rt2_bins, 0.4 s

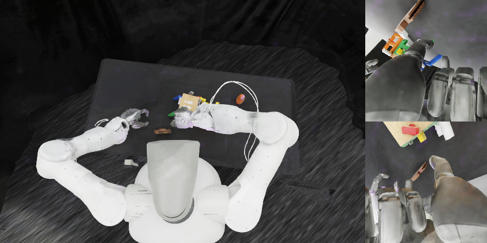R 396 -9 176, 44 11 -89, 0 -99 -12, 57, tips -52 -63 201, -50 -131 202, -24 -78 98, -3 -82 92, 18 -87 80. L 429 189 77, 8 -50 -86, 99 11 2, 31, tips -46 73 197, -45 112 197, -25 75 101, -5 78 96, 15 80 86. Camera 42 -27 1288, 30 1 -96, 2 -100 -1

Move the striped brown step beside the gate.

0 123 145 122 123 125 133 95 128 128 128 128 128 128 128 128 128 128 128 128 128 128 128 128 128 128 128 128 128 164 128 128 128 128 128 128 128 128 128 128 128 128 128 128 128
